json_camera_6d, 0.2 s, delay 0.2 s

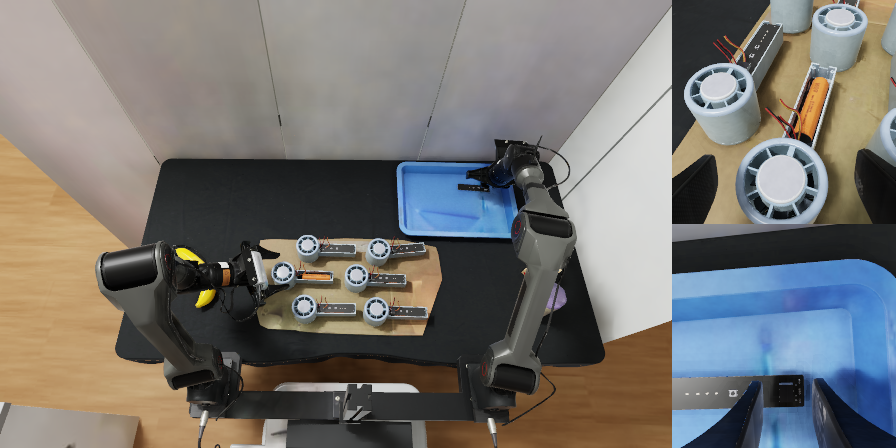R 437 -117 1162, 2 17 99, 100 7 -4, 25. L -138 115 990, 79 1 61, 31 85 -42, 78. Camera 1013, 0 -46 -89
{"right": {"position": [0.437, -0.117, 1.162], "rotation": [0.077, -0.983, 0.167, 0.997, 0.072, -0.035], "gripper": 0.025}, "left": {"position": [-0.138, 0.115, 0.990], "rotation": [0.522, -0.524, -0.673, 0.310, 0.851, -0.423], "gripper": 0.078}}

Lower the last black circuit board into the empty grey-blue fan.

{"right": {"position": [0.438, -0.113, 1.174], "rotation": [0.077, -0.984, 0.163, 0.997, 0.072, -0.036], "gripper": 0.024}, "left": {"position": [-0.138, 0.115, 0.990], "rotation": [0.523, -0.522, -0.673, 0.308, 0.853, -0.422], "gripper": 0.077}}
